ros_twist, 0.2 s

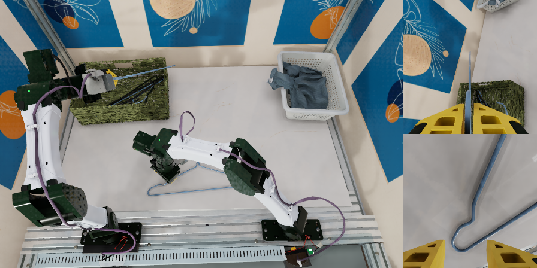R 191 128 62, -4 12 -99, -69 -72 -6, 32. L 364 250 384, 60 -69 -40, -70 -21 -68, 4. Camera -167 -5 971, 50 0 -87, -2 -100 -1

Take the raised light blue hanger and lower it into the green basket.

right_twist: {linear: {x: -0.001, y: -0.006, z: -0.001}, angular: {x: 0.00, y: 0.00, z: 0.00}}
right_gripper: {position: 0.031}
left_twist: {linear: {x: 0.130, y: 0.045, z: -0.001}, angular: {x: -0.22, y: 0.26, z: 0.19}}
left_gripper: {position: 0.000}
